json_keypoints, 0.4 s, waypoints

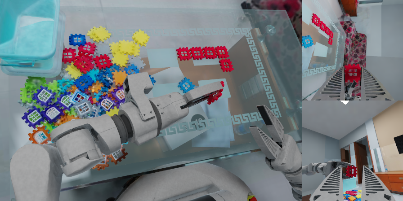R 400 -128 236, 69 61 39, 69 -72 -10, 59. L 494 -23 231, 21 -97 -15, 5 -14 99, 47. Camera 364 288 697, 26 -31 -91, -24 -94 25
{"right": {"points": [316.2, -200.7, 190.1, 372.6, -99.5, 240.4, 426.5, -156.2, 232.5]}, "left": {"points": [469.1, 93.4, 249.0, 495.5, -27.3, 264.2, 491.9, -18.0, 198.3]}}

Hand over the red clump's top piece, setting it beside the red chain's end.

{"right": {"points": [332.6, -192.0, 190.6, 379.2, -89.4, 248.1, 437.6, -144.1, 242.5]}, "left": {"points": [427.5, 46.7, 237.1, 451.6, -68.8, 275.7, 438.9, -74.7, 214.0]}}
